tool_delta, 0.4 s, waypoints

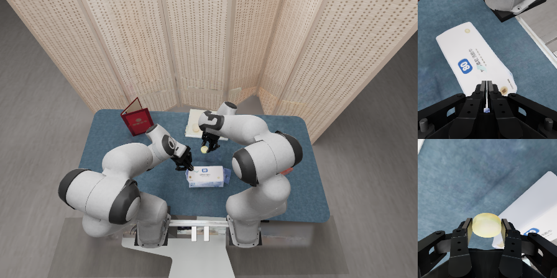R 3 1116 559, -36 90 -26, 58 0 -81, 39. L -83 1108 427, 51 82 -27, -49 2 -87, 2. Camera 1264, 1 88 48, 100 -2 0

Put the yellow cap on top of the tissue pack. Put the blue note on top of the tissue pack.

R471634508492502483461 L524492518500499497498
